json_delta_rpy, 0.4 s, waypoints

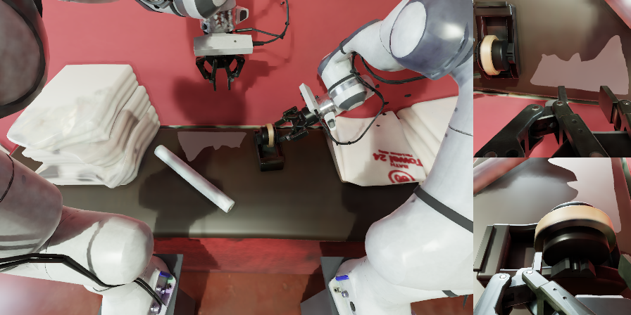R 519 -110 97, -10 82 -56, 99 12 0, 80. L 485 92 329, 0 1 -100, -12 99 0, 38. Camera -117 28 728, 63 3 -78, 2 -100 -2

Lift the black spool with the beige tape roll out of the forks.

{"right": {"position": {"x": -4.3, "y": 15.9, "z": -12.0}, "rotation": {"roll": -0.2, "pitch": -0.2, "yaw": -0.4}}, "left": {"position": {"x": -0.1, "y": -0.2, "z": 0.0}, "rotation": {"roll": -0.2, "pitch": 0.2, "yaw": 0.2}}}
